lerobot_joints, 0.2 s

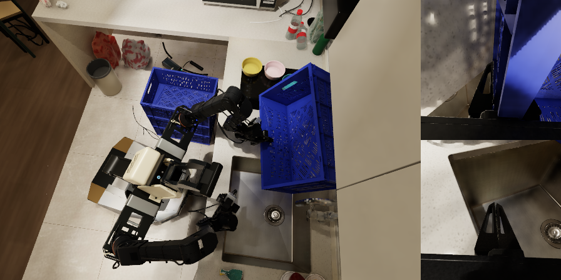R joints 42 123 -52 -59 28 -36, 312 70 27, 18 92 -34, 98 -20 0, 0. L joints -6 94 -16 -76 24 -99, 386 363 75, 81 30 -50, 48 16 86, 15. Camera 272 -140 1181, -14 33 -93, 93 38 0
{"right_j1.pos": 41.7, "right_j2.pos": 123.2, "right_j3.pos": -51.7, "right_j4.pos": -59.0, "right_j5.pos": 27.6, "right_j6.pos": -35.6, "right_grip.pos": 0, "left_j1.pos": -5.9, "left_j2.pos": 93.6, "left_j3.pos": -15.8, "left_j4.pos": -75.9, "left_j5.pos": 23.7, "left_j6.pos": -99.1, "left_grip.pos": 16}

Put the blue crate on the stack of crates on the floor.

{"right_j1.pos": 33.2, "right_j2.pos": 117.6, "right_j3.pos": -39.4, "right_j4.pos": -60.0, "right_j5.pos": 47.2, "right_j6.pos": -43.6, "right_grip.pos": 0, "left_j1.pos": -7.8, "left_j2.pos": 78.9, "left_j3.pos": -15.0, "left_j4.pos": -64.6, "left_j5.pos": 25.9, "left_j6.pos": -101.2, "left_grip.pos": 0}
